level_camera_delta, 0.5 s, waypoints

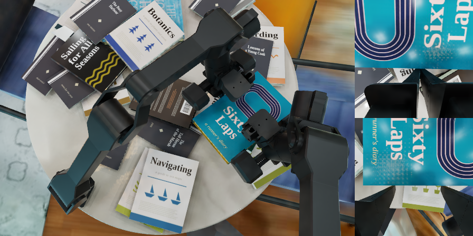R 196 657 69, -13 98 13, 80 3 60, 80. L 113 681 207, 20 94 -29, -78 -3 -62, 0. Camera 771, 0 98 21, 100 0 0

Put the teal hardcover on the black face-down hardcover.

R449499524504493499499 L451500508500496498500
